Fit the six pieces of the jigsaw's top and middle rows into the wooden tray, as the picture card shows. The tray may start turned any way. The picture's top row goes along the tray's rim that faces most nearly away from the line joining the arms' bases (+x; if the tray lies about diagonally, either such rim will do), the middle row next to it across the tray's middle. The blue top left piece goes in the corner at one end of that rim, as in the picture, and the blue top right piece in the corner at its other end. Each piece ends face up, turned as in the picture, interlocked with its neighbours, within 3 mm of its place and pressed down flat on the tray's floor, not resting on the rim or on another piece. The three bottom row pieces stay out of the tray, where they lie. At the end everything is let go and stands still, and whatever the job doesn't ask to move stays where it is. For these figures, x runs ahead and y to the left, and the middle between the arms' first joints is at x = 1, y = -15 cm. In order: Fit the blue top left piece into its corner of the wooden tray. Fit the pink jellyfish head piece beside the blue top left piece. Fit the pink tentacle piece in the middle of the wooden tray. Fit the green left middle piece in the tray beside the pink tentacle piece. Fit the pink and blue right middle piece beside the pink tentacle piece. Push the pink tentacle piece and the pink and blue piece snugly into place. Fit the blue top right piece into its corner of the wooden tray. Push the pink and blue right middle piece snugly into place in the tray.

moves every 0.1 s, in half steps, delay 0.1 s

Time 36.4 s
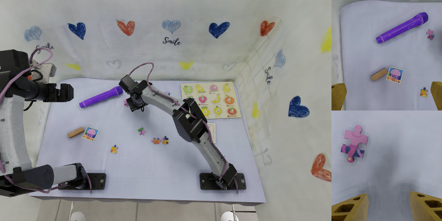C562 R462721375484593532586498551044 L401655347500589546600500501094

R450490522516526509500
R446488529517528510500
R452490528517526510500
R465490517514520508500
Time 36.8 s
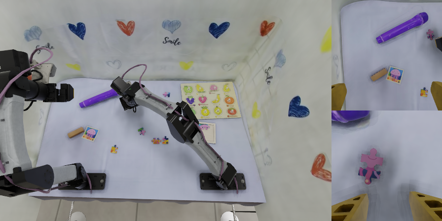C562 R456722377485591539591497541044 L401655347500589546600500501094

R474494513512518507500
R476494514514518508500
R475494516516518509500
R472496516516518509500
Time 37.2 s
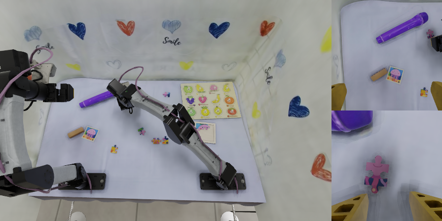C562 R454724378488590542594496535044 L401655347500589546600500501094

R467494518517518510500
R466492520518518513500
R473490515515516511500
R479486513513512510500
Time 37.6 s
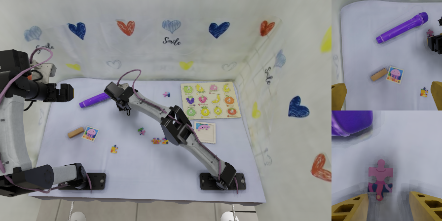C562 R452726378491588546596495529044 L401655347500589546600500501094

R479482516513508510500
R482482515511506509500
R480482514511504509500
R481482512508504509500
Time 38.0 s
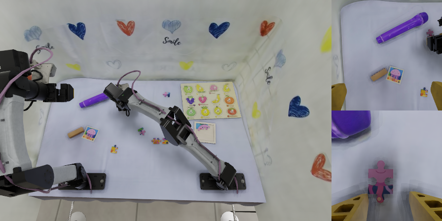C562 R452725379491587548596495526044 L401655347500589546600500501094

R482484511508502509500
R487488506506502506500
R492494502
hold
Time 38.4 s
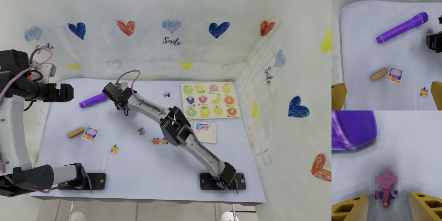C562 R450723380489585551597498525044 L401655347500589546600500501094

hold
R503504499
R504504500
R503504499
R503504499
R503504499
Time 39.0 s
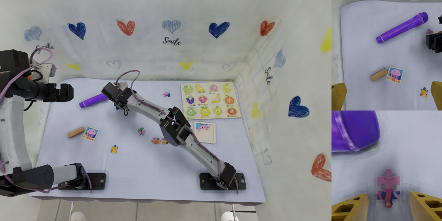C562 R449723380489585552597498525044 L401655347500589546600500501094

hold
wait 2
R502508501500502500496
R501512503500504500500
R500518504500506500500
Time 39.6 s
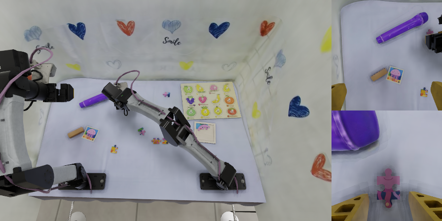C562 R450724380489585551597498525041 L401655347500589546600500501094

R500518504500508500500
R501518503
R502514501
R500512500
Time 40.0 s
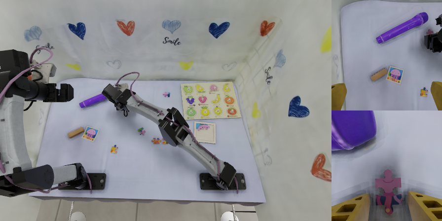C562 R450727381491585551598498522041 L401655347500589546600500501094

R500510500
R500510500
R501510498
R501510498
